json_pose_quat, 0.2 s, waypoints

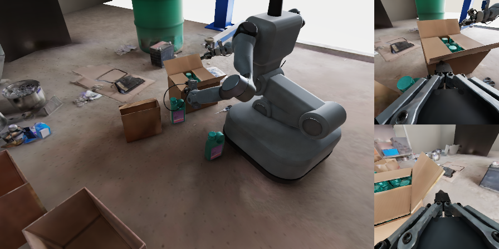R 664 -27 271, 42 84 -34, 89 -45 0, 0. L 302 343 299, 83 -42 -36, -45 -89 1, 0. Camera -709 1080 1105, 60 -43 -68, -58 -81 0
{"right": {"position": [0.664, -0.027, 0.271], "rotation": [0.301, -0.697, -0.431, -0.487], "gripper": 0.000}, "left": {"position": [0.302, 0.343, 0.299], "rotation": [0.134, 0.804, -0.189, 0.549], "gripper": 0.000}}

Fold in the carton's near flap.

{"right": {"position": [0.661, -0.014, 0.283], "rotation": [0.301, -0.697, -0.432, -0.486]}, "left": {"position": [0.352, 0.332, 0.323], "rotation": [0.134, 0.798, -0.192, 0.555]}}
